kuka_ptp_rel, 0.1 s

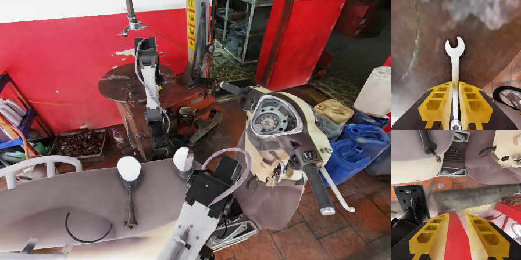R joints 41 44 49 -80 8 -51, 116 -238 150, 29 7 -95, 95 2 30, 28. L joints 79 113 76 -40 0 -2, 73 710 20, 3 21 -98, 99 -16 0, 9. Camera -31 -416 718, 22 68 -70, 95 -31 0

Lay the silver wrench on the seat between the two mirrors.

R: GRIP(28.1)
L: PTP_REL {A1 0.05, A2 -0.20, A3 1.54, A4 -1.69, A5 0.09, A6 0.10}
L: GRIP(0.0)
